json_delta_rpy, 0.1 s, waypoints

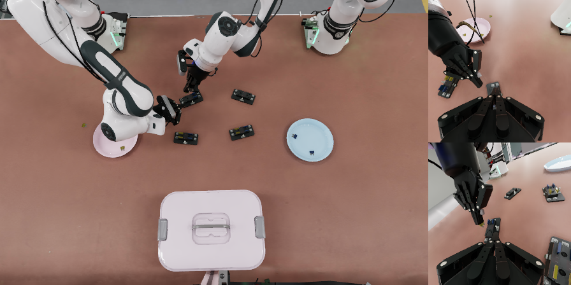R 344 -134 47, -58 56 -58, 81 47 -35, 0. L 282 -113 76, 10 -47 -87, -99 -16 -3, 3. Camera 869 28 1034, -35 -3 -94, -1 100 -2

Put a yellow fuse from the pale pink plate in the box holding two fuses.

{"right": {"position": {"x": -11.4, "y": -2.9, "z": -10.7}, "rotation": {"roll": -6.5, "pitch": 0.4, "yaw": -2.8}}, "left": {"position": {"x": 3.1, "y": -9.7, "z": -14.3}, "rotation": {"roll": 0.8, "pitch": 1.1, "yaw": 9.3}, "grip": 0.00}}
